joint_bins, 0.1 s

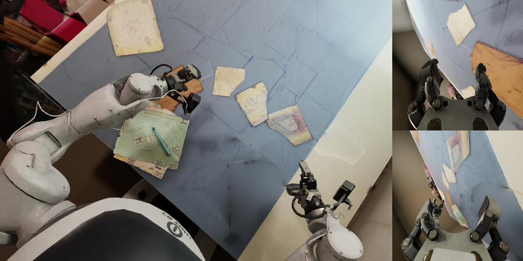R joints -80 -73 100 -108 -19 41 68, 458 -211 132, 59 56 -59, -42 -41 -81, 110. L joints 84 -50 -78 -107 137 -38 -7, 497 282 114, 78 -21 -59, -57 15 -81, 80. Camera 216 22 882, 18 15 -97, 64 -77 0

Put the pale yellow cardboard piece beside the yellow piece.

done
